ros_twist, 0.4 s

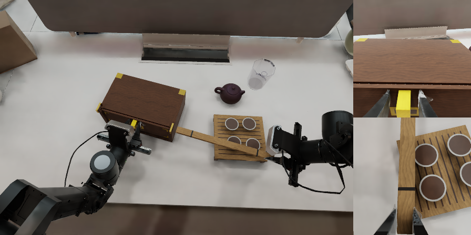R 354 -267 115, 15 56 -81, 97 -25 0, 20. L 443 146 89, 96 -25 -16, -25 -97 1, 31. Camera 154 -3 750, 44 2 -90, 5 -100 0

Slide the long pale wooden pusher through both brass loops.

right_twist: {linear: {x: 0.000, y: 0.000, z: 0.000}, angular: {x: 0.00, y: 0.00, z: 0.00}}
right_gripper: {position: 0.000}
left_twist: {linear: {x: -0.003, y: -0.001, z: -0.001}, angular: {x: 0.01, y: 0.01, z: 0.00}}
left_gripper: {position: 0.032}
